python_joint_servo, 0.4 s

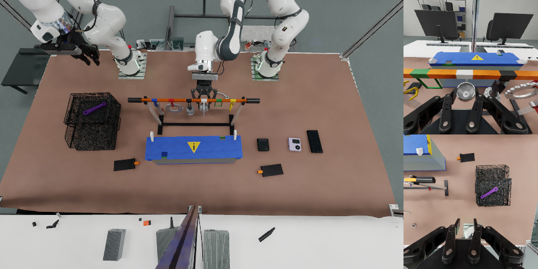R joints 55 -51 -29 -133 -23 86 34, 322 -480 438, 0 0 -100, -1 -100 0, 40. L joints 47 -54 -99 -128 -11 164 -63, 452 38 261, 81 0 -58, 1 -100 0, 50. Camera 868 27 1050, -31 0 -95, -1 100 0
right.servo_j([0.958, -0.898, -0.502, -2.329, -0.394, 1.503, 0.587])
right.gripper.move(0.040)
left.servo_j([0.816, -0.935, -1.731, -2.236, -0.193, 2.866, -1.106])
left.gripper.move(0.050)

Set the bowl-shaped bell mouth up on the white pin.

left.servo_j([0.819, -0.935, -1.738, -2.238, -0.193, 2.872, -1.111])
left.gripper.move(0.010)
